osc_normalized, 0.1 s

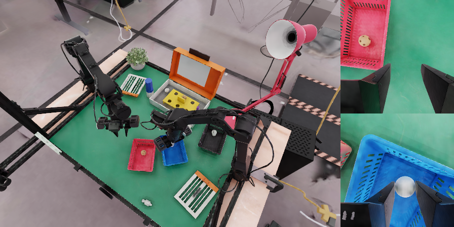R -44 -125 40, -1 9 -100, 92 -38 -4, 25. L -163 71 117, -27 -25 -93, -58 81 -4, 37. Camera -389 -344 914, 46 31 -83, 55 -83 0

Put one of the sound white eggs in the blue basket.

[0.000, 0.001, -0.010, 0.000, 0.000, 0.000, 0.49, 0.000, 0.000, 0.000, 0.000, 0.000, 0.000, 0.04]
